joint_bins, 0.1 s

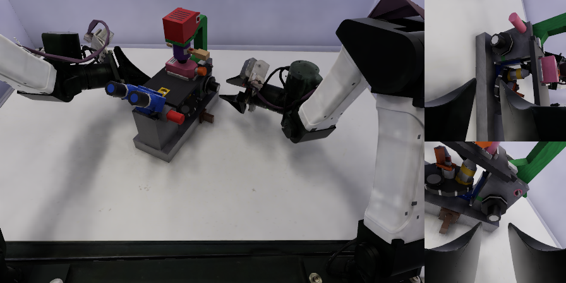R joints 13 122 45 78 -50 -32, 435 -90 82, 47 88 0, 75 -40 53, 41. L joints -6 117 59 35 46 -40, 454 119 81, 56 -78 -27, -32 -51 80, 37. Camera -85 -25 483, 64 -4 -76, -3 -100 3

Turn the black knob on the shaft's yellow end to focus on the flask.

129 128 129 128 129 129 112 128 128 128 128 128 128 106
